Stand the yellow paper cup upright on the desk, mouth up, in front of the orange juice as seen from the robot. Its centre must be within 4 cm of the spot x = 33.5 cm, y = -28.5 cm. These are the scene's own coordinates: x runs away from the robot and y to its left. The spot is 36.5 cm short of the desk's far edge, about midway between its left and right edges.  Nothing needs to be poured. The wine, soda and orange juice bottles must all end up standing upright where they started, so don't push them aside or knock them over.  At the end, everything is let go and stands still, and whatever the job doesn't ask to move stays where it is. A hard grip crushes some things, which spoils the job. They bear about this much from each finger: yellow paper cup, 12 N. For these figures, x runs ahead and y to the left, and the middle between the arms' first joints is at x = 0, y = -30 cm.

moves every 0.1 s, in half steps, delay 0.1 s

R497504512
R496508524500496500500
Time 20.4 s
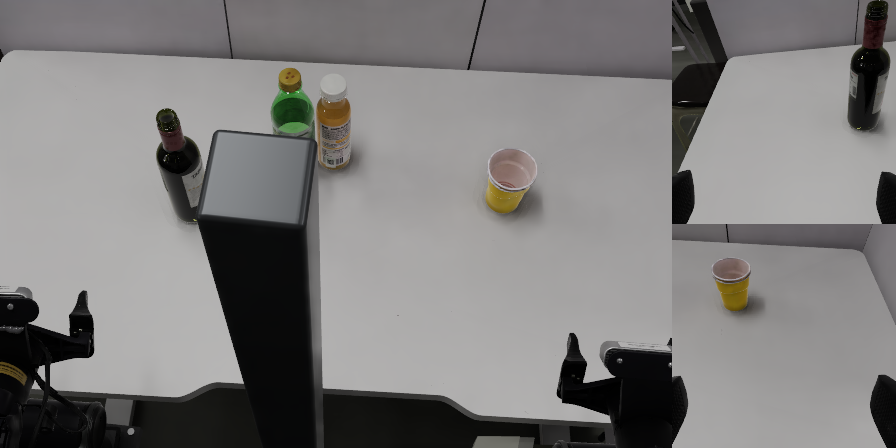C561 R578719335510545589599494492100 L413714345491547588599515502099

R490514551498494500500
R488520573498492500500
R491514559500494500500
R489514563500492500500
R485518569500492500500
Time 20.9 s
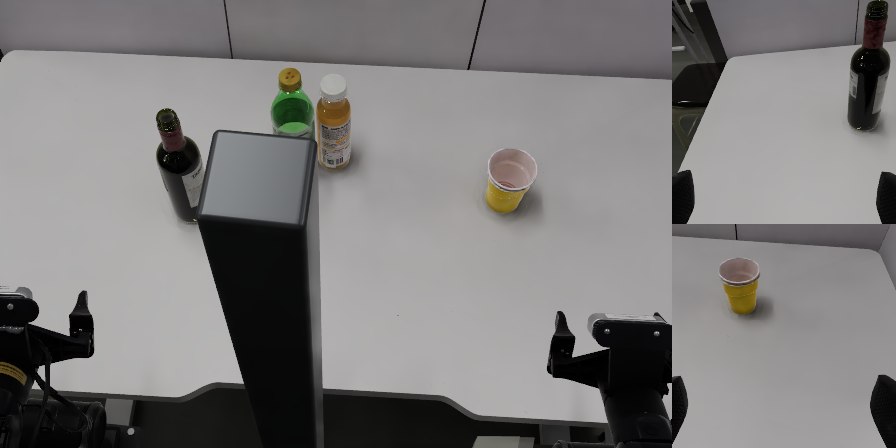C561 R577723345506547588600494496100 L413714345491547588599515502099

R482524580500490502500
R480526584500490502500
R481526586500492502500
R480526584500492502500
R480528584502494504500
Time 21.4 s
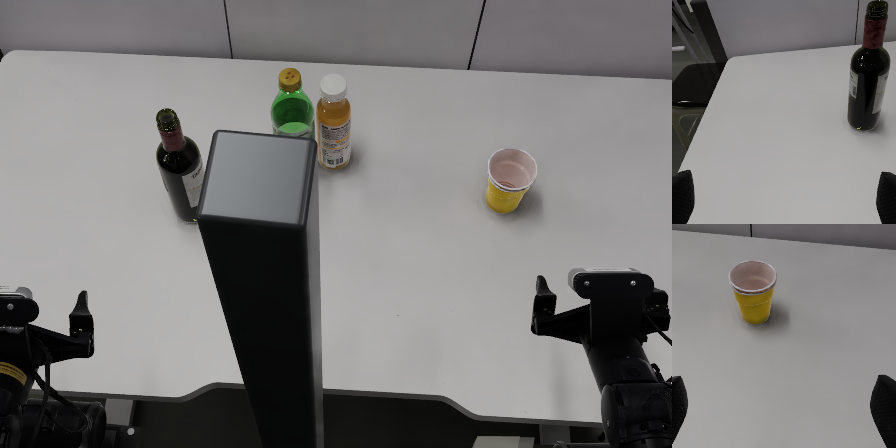C561 R573728359500550586600496502100 L413714345491547588599515502099

R482530584500494502500
R482530582
R482530582502496502500
R483526586504496502500
R485524585
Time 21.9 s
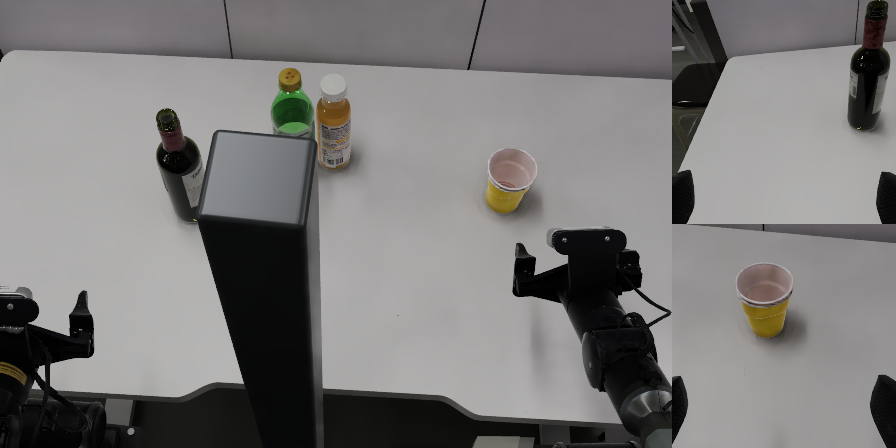C561 R569737377495553584600499507100 L413714345491547588599515502099

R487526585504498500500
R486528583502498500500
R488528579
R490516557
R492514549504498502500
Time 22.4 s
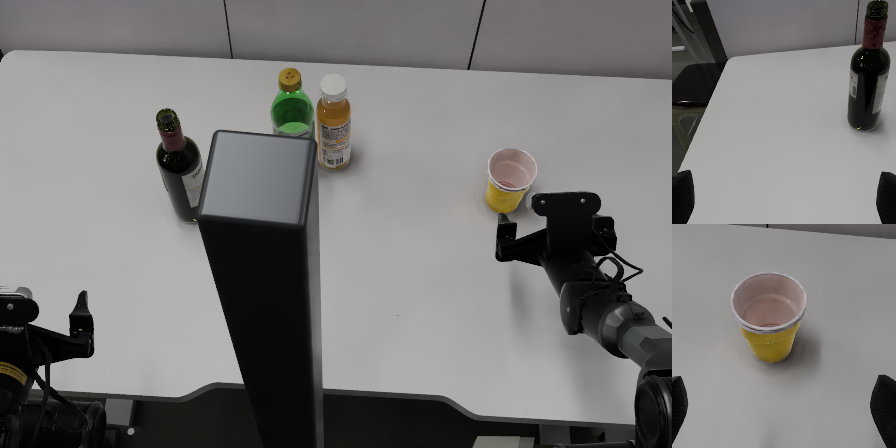C561 R567745390495556583600499507100 L413714345491547588599515502099

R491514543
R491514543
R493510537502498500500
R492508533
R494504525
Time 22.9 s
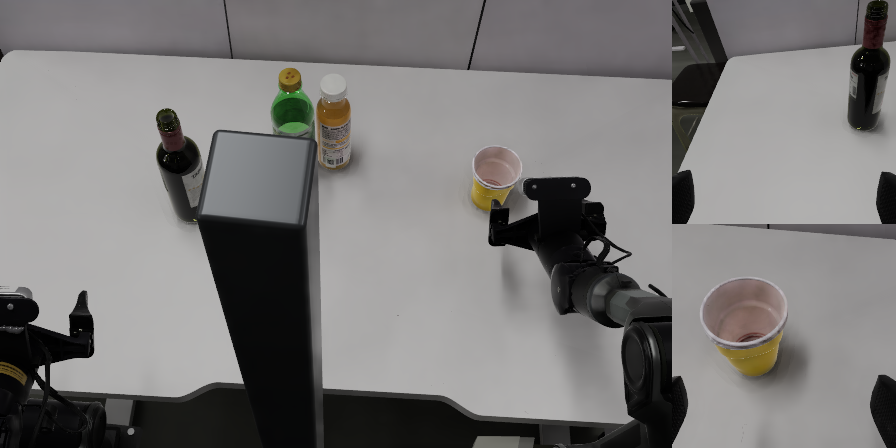C561 R566749397494556583600500508100 L413714345491547588599515502099

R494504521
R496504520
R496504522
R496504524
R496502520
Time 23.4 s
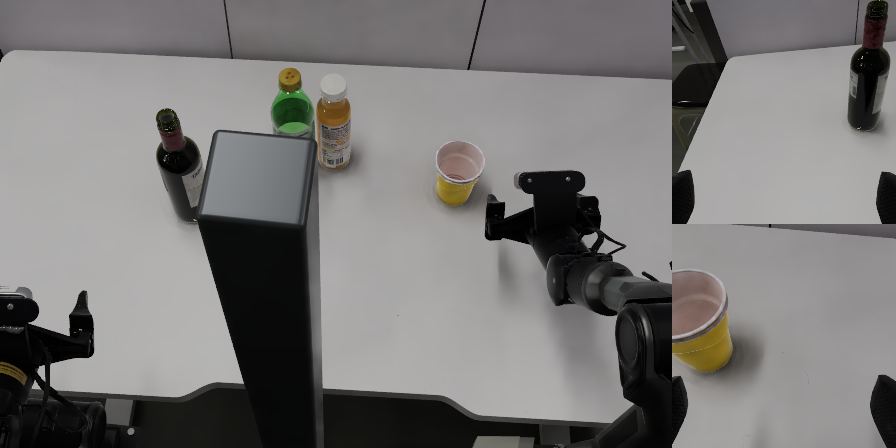C561 R565751400494556582600500508100 L413714345491547588599515502099

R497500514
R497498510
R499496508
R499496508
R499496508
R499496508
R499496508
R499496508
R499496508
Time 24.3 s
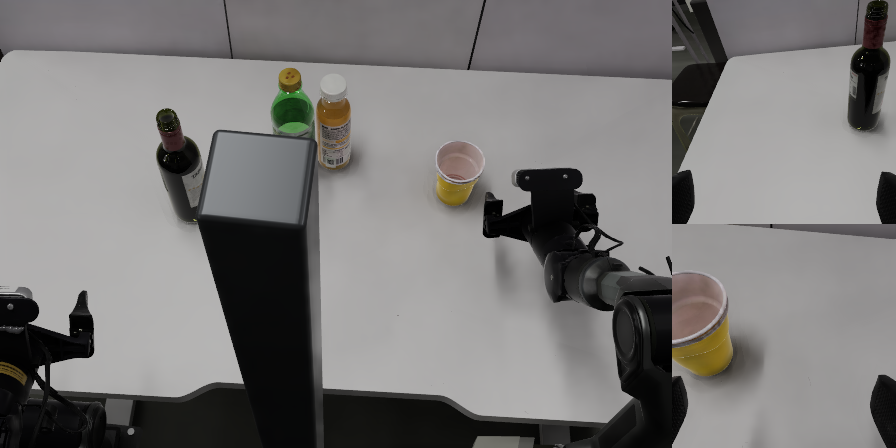C561 R565751402493556582600500508100 L413714345491547588599515502099

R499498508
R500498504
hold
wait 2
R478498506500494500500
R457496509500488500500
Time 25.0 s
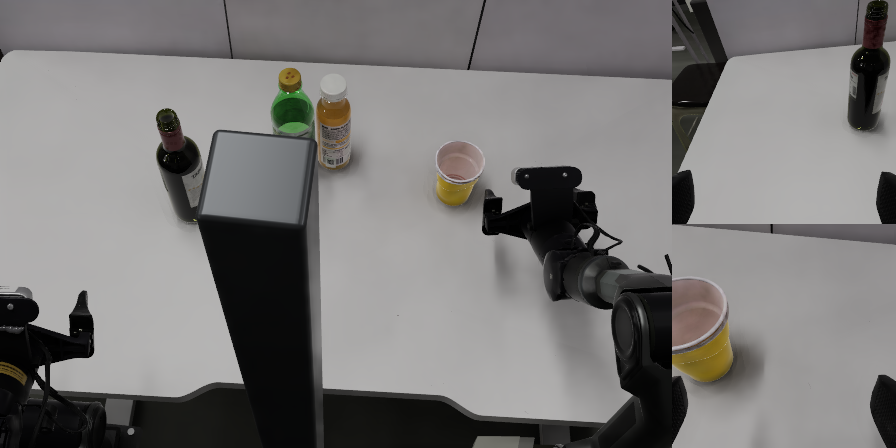C561 R565751403493555583600500509100 L413714345491547588599515502099

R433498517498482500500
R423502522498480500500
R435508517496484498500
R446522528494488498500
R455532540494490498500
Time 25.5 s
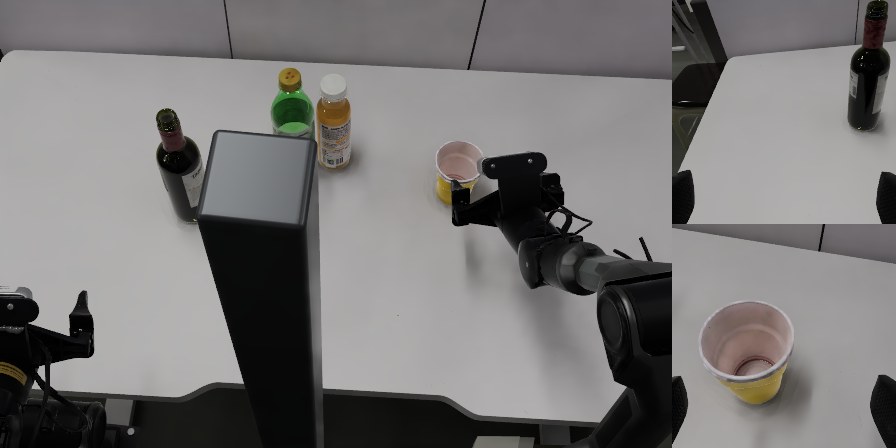C561 R550750408483553583598500521100 L413714345491547588599515502099

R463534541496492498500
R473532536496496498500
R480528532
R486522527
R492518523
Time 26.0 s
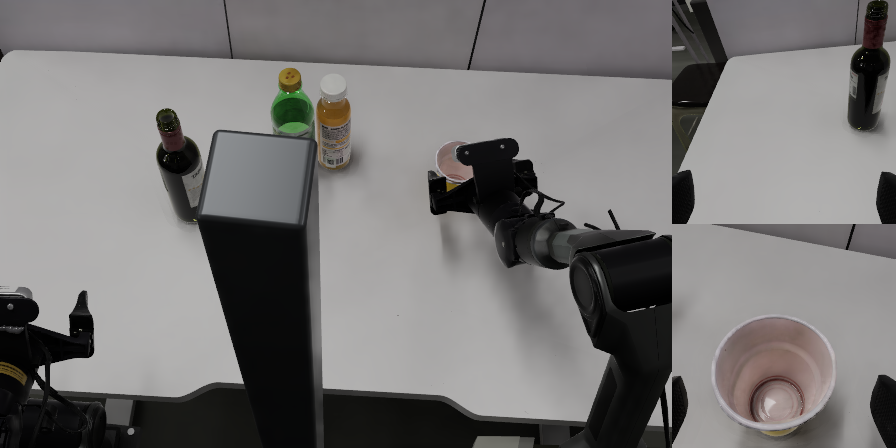C561 R545756416480556581597500524100 L413714345491547588599515502099

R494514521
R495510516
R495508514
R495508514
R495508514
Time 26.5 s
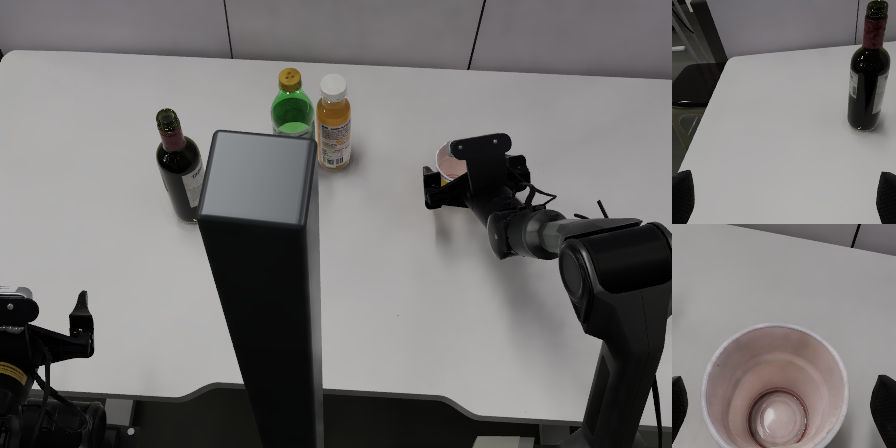C561 R544759420480556581597500524100 L413714345491547588599515502099

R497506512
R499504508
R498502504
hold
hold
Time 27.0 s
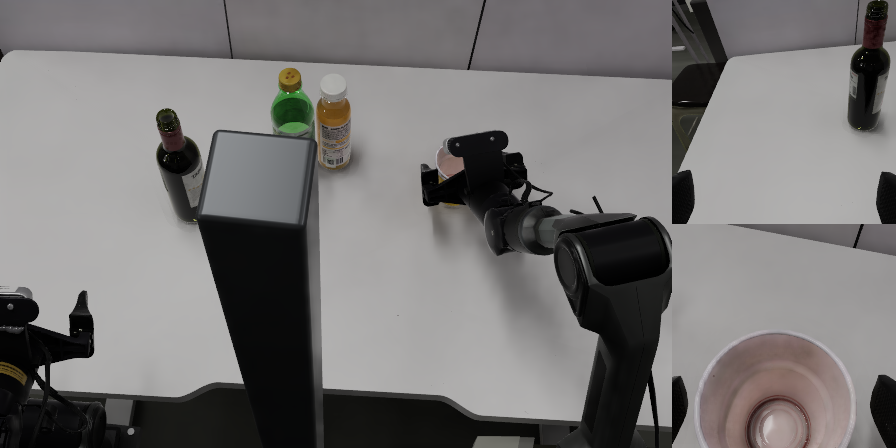C561 R543760421481556581597500524100 L413714345491547588599515502099

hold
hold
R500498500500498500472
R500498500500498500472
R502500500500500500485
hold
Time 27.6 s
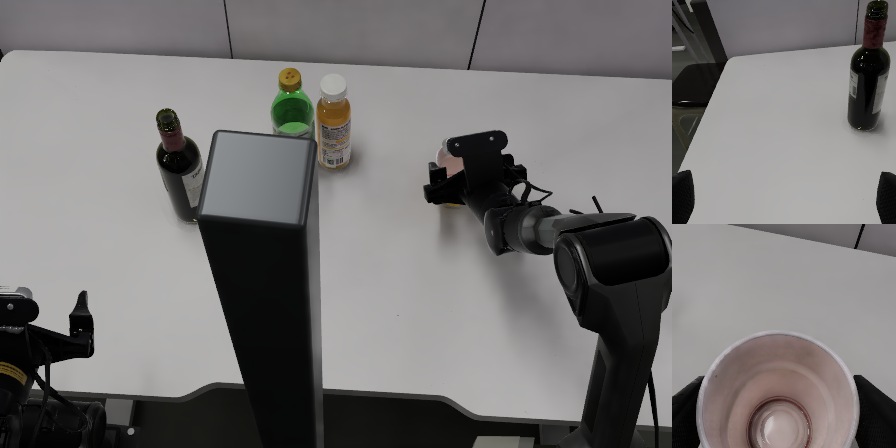C561 R543760421480556581597499524073 L413714345491547588599515502099

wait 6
R498486500
R498474498
R492454495500496500500
R485438491
R479444488498494500500
R475458486498492500500
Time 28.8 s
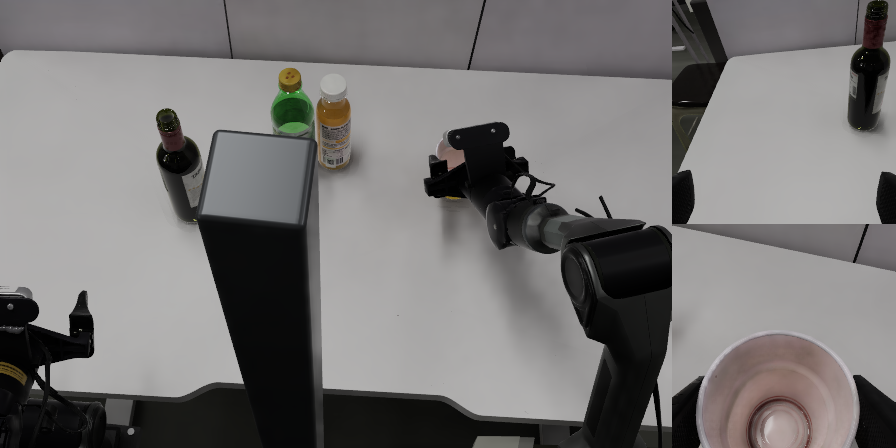C561 R542754421479555581597500525073 L413714345491547588599515502099

R485478487
R491488491
R496492494
R496494494
R496494494
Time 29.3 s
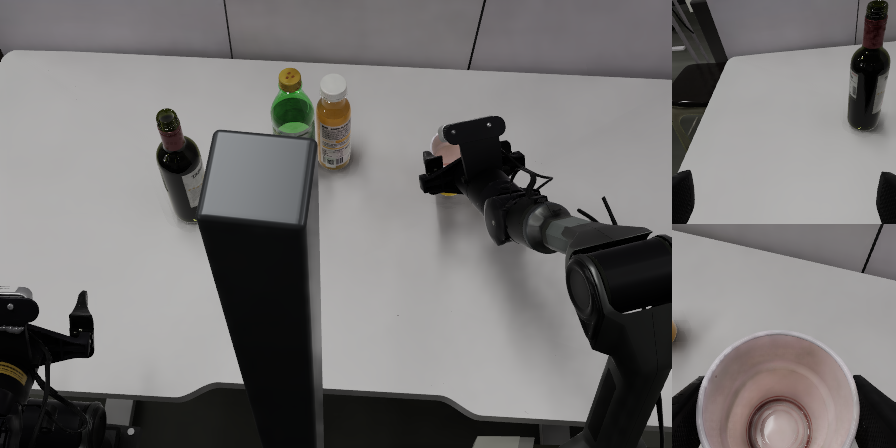C561 R540750420477556580596500527073 L413714345491547588599515502099

R498494496
R498494496
R498494496
R498494496
R498494496
R498494496
R498494496
R498494496
R498496496
R498496498
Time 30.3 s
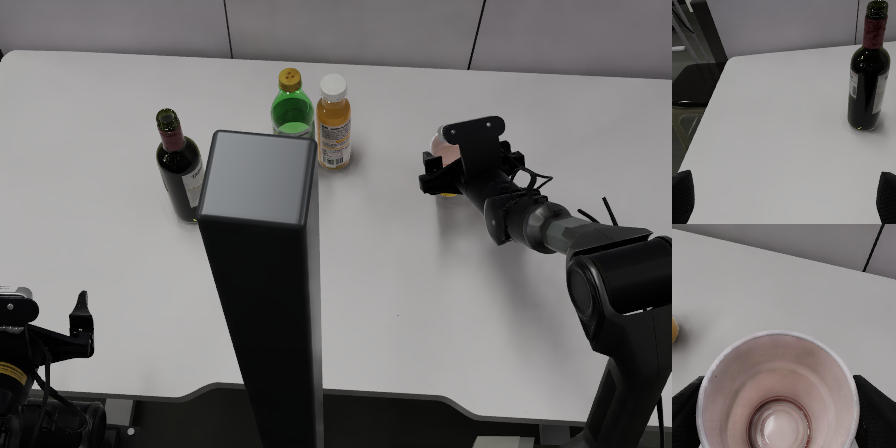C561 R540750419477556580596500528073 L413714345491547588599515502099

hold
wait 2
R483496489502496500500
R466494481502490500500
R445494466500486500500
R434498457498482500500
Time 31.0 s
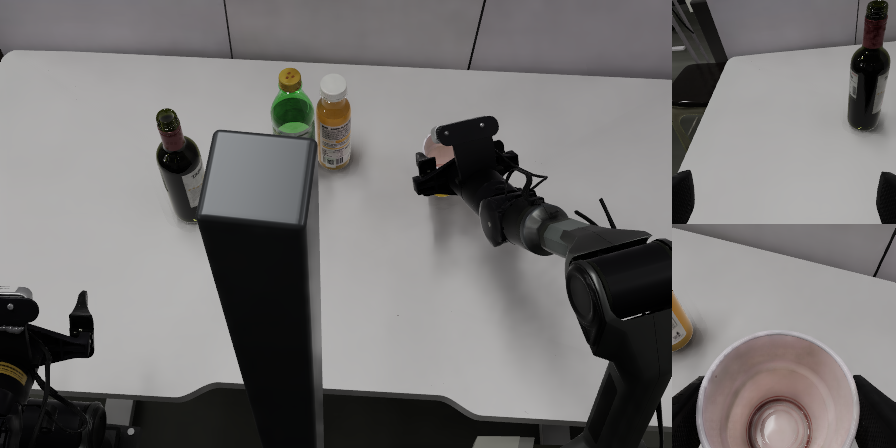C561 R535748417473555579595500532073 L413714345491547588599515502099

R440502456498484498500
R440508454498484500500
R436510451498482498500
R432510449498480500500
R451506464500486500500
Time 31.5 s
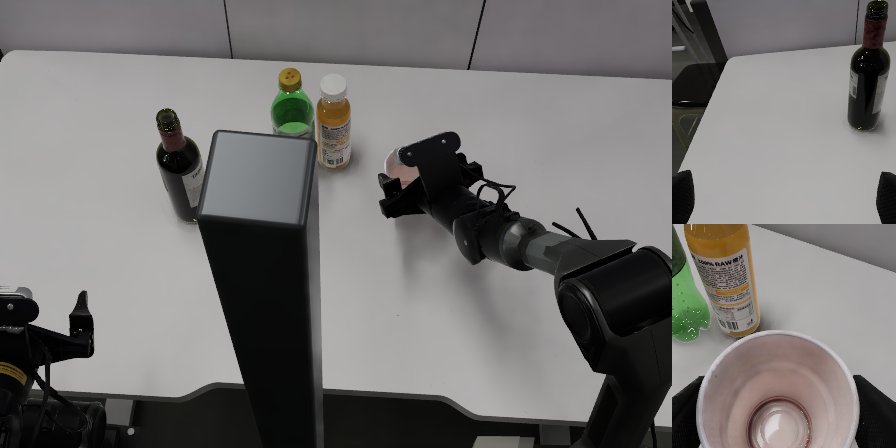C561 R521748409464556575590499544073 L413714345491547588599515502099

R451508464500486500500
R443510460500484500500
R434512457500482502500
R449512466500486502500
R457516469500488502500
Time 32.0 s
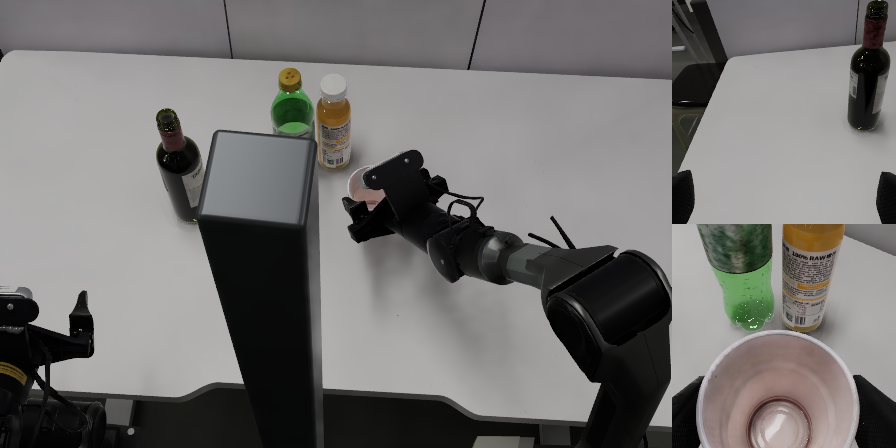C561 R507748400454555569583500556073 L413714345491547588599515502099

R462522473500490500500
R466526475498490498500
R472526478498492498500
R479524484
R485520489500496500500
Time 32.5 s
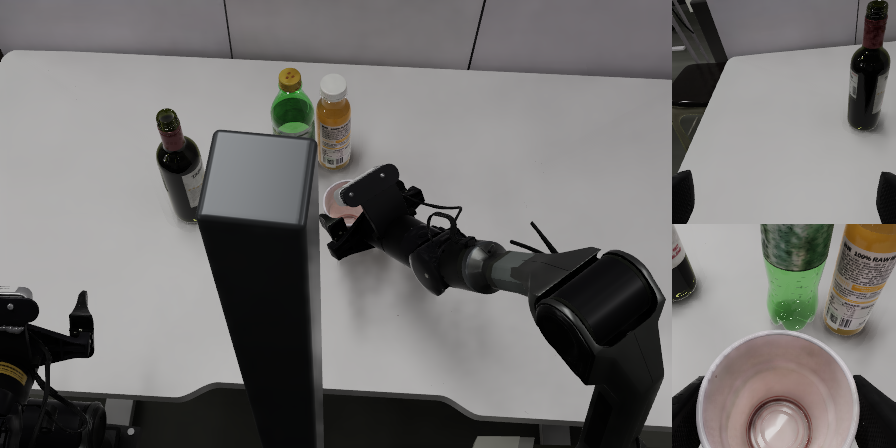C561 R501750396449556566579500561073 L413714345491547588599515502099

R489518491
R491518493
R489522491498498500500
R491524491498496498500
R491524493
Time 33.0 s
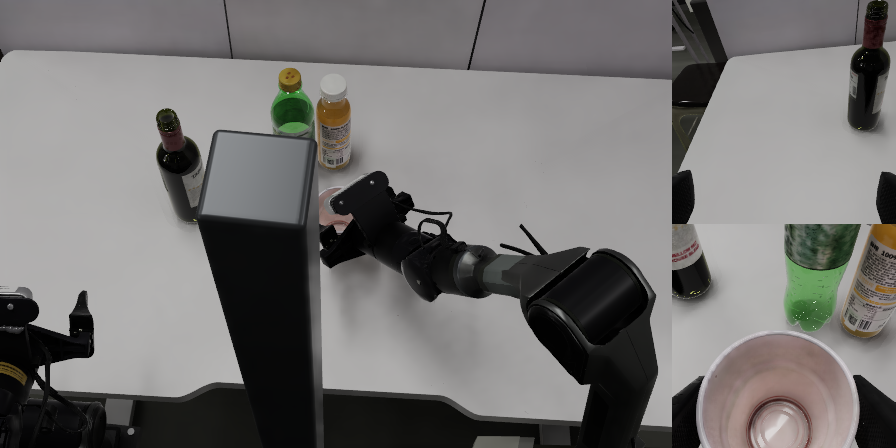C561 R497751394447555564577500564073 L413714345491547588599515502099

R494518494
R498514496
R500512500
R502512500
R502512500
R502512500
R502512500
R502512500
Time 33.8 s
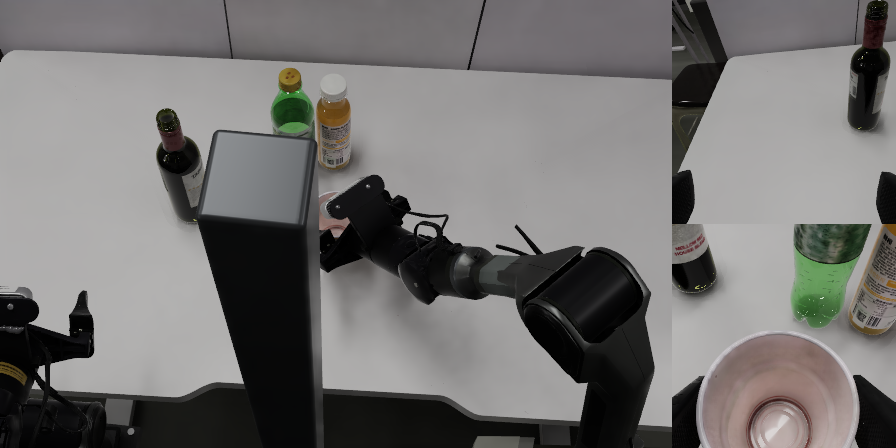C561 R496752393447556564576500564073 L413714345491547588599515502099

R502510500
R502508500
R502506500
R502504498
R502504498
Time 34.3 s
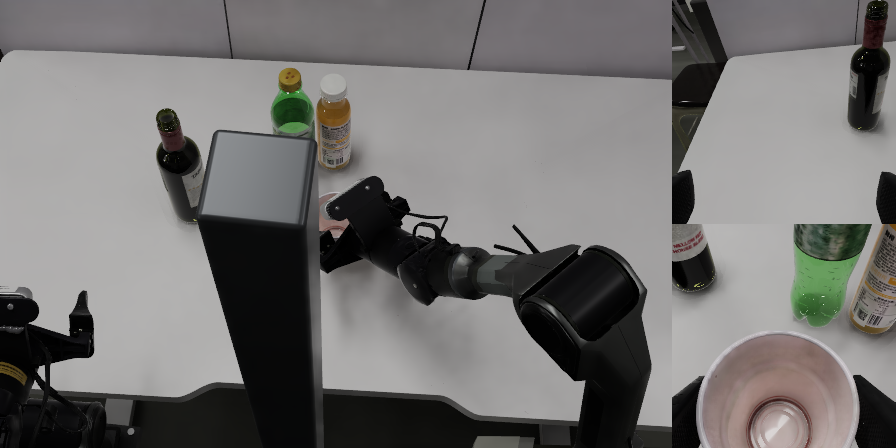C561 R496753393447556564576499564073 L413714345491547588599515502099

R502504498
R502504498
R502504498
R502504498
R502504500
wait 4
R502508500
R502512500
R502510500
R500512500
R500514500
R500510500
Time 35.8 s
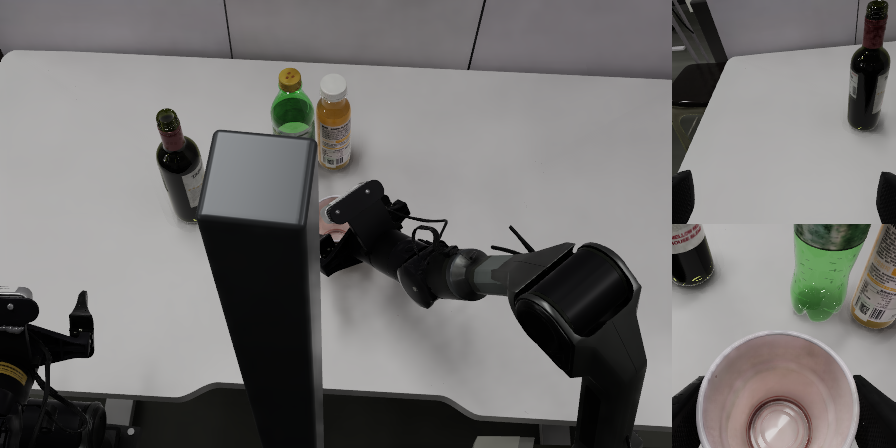C561 R497756393447556564577499564073 L413714345491547588599515502099

R500512500
R500514500
R500510500
R502510500
R500512500
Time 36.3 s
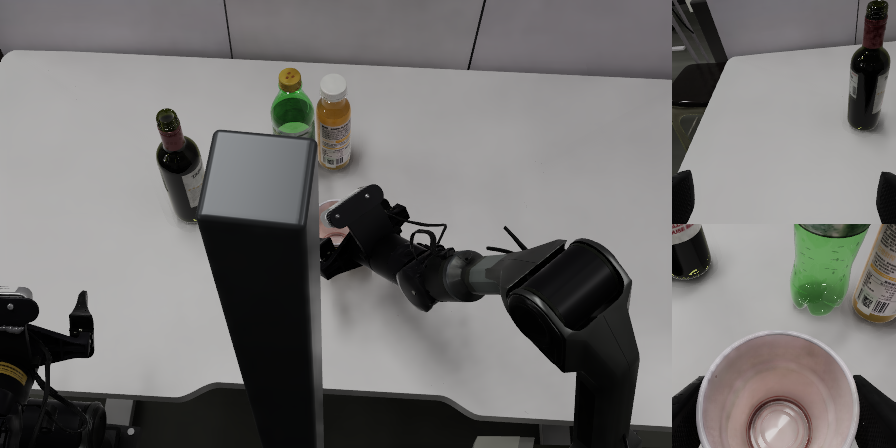C561 R497758393447556564577499564073 L413714345491547588599515502099

R500514500
R500514498
R502512498
R504510496
R504512494
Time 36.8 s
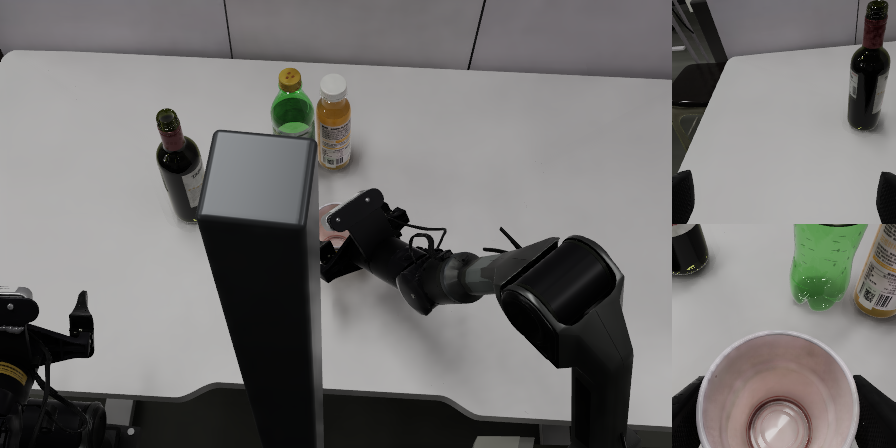C561 R497760393447555564577500564073 L413714345491547588599515502099

R505516492
R507520491
R500500500500500500500
hold
hold
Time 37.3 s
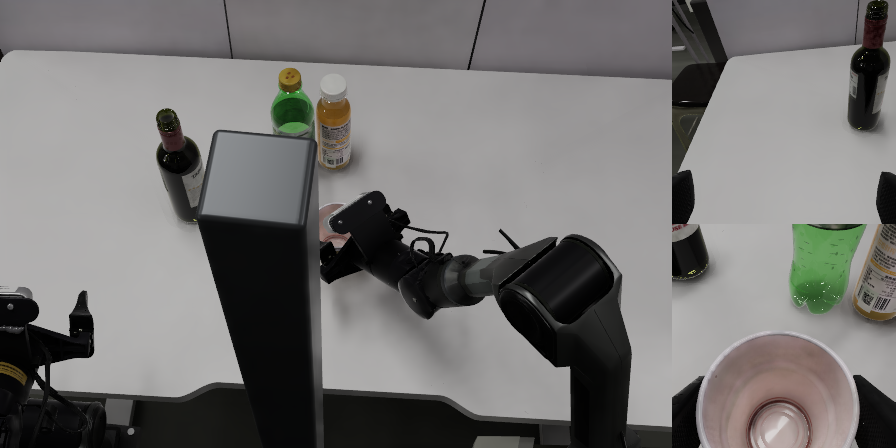C561 R497760393446553565577500564073 L413714345491547588599515502099

hold
R502502500500500500526
R502502500500500500526
R502502500500500500514
hold
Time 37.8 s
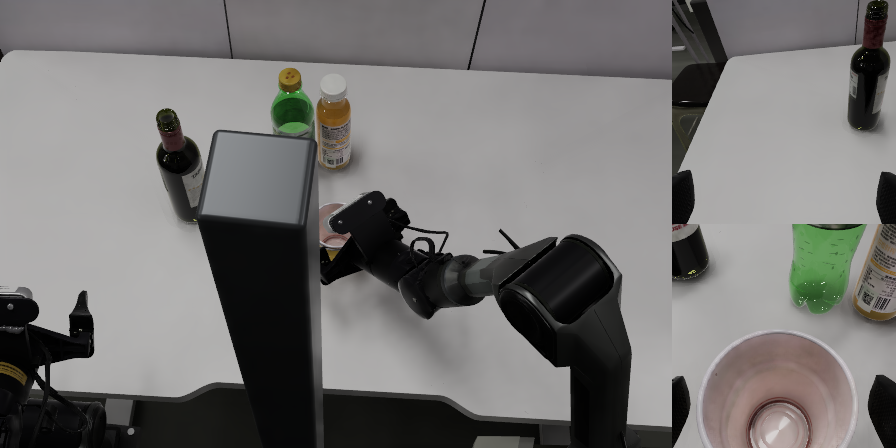C561 R497760393446553565577500564098 L413714345491547588599515502099

hold
hold
hold
R505494492
R511488485500500498500
R524470470
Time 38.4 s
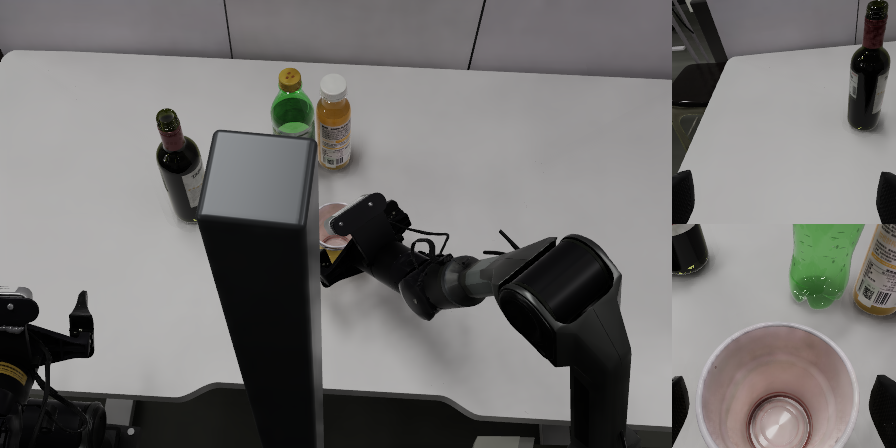C561 R498761392447554565577500564098 L413714345491547588599515502099

R533452461500500500500
R539446455
R540446453496500498500
R533456461
R526466470
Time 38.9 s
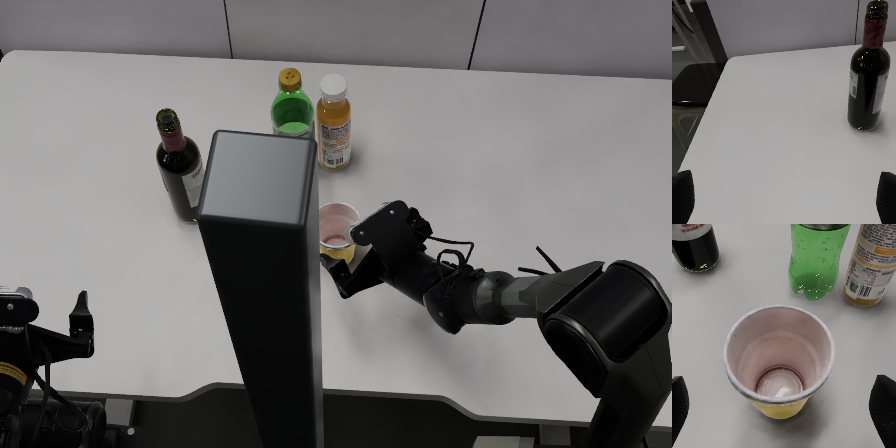C561 R505751384447555564577500564098 L413714345491547588599515502099

R515480483
R507488491
R504494496
R504494498
R504494498
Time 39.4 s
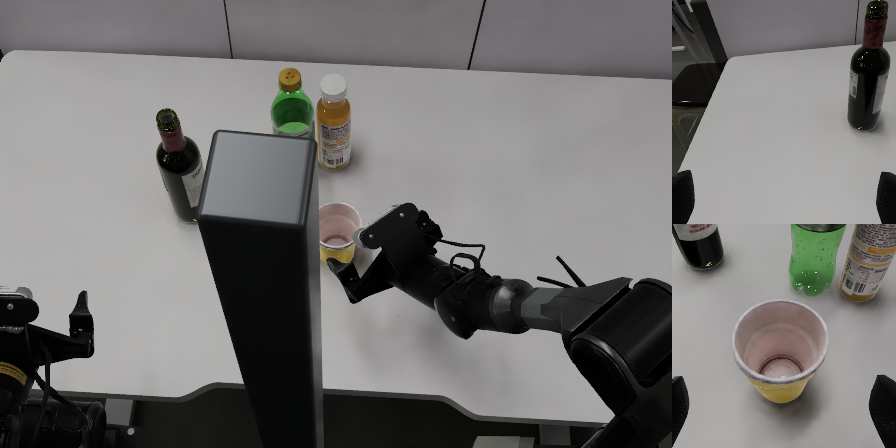C561 R506749382447555564577500564098 L413714345491547588599515502099

R502494498
R502494498
R502494498
R502494498
R502494498
R502494498
R502494498
R502496498
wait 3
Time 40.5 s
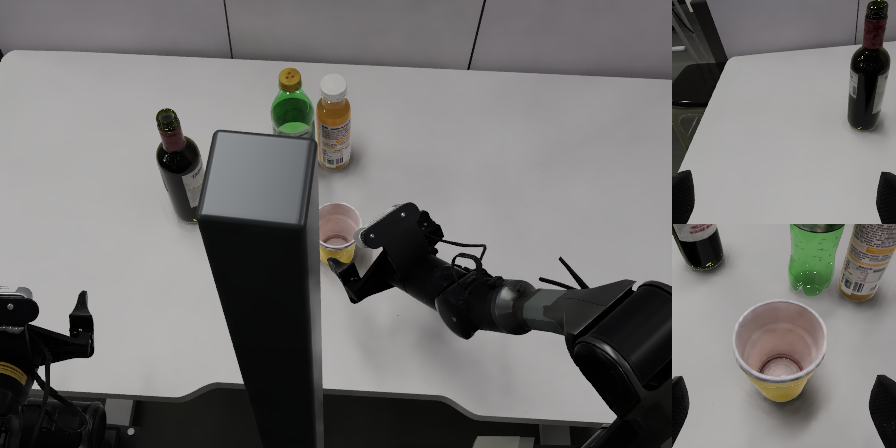C561 R507749382447555564577500564098 L413714345491547588599515502099

hold
hold
hold
hold
hold
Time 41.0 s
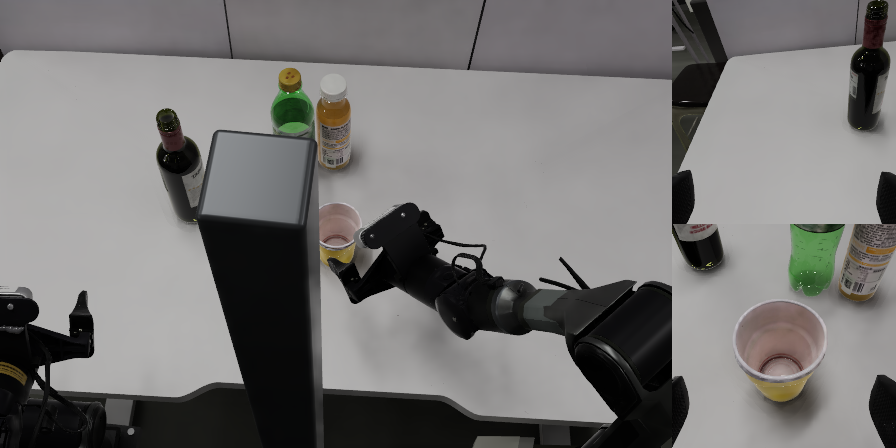C561 R507749381447555564577500564098 L413714345491547588599515502099

hold
hold
hold
hold
hold
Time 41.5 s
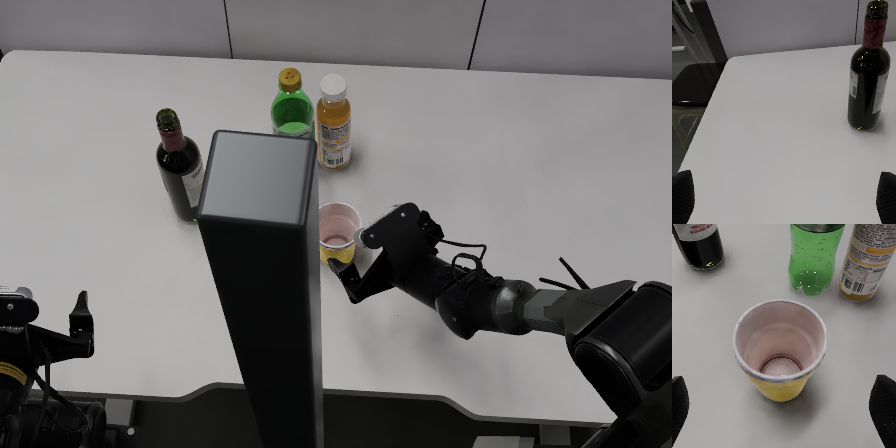C561 R507749381447556564577500564098 L413714345491547588599515502099

done
